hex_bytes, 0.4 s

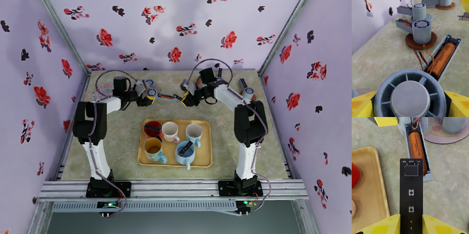R 48 827 592, -72 67 16, 32 12 94, 19. L -127 838 641, 83 36 42, 41 11 -91, 59. Camera 960, 1 86 51, 100 -1 0

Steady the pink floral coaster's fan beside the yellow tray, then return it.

7868208FE761656781FFF7489289DA6E57D37E0CC5
